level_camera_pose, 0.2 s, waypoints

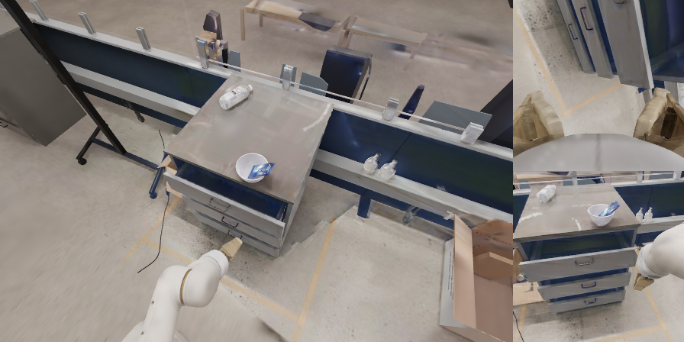R -102 807 199, 21 86 47, 63 -48 61, 121. Camera 814, 0 83 56, 100 0 0
R475702300521586547563452561121

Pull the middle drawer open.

R472710304523584549560448561109
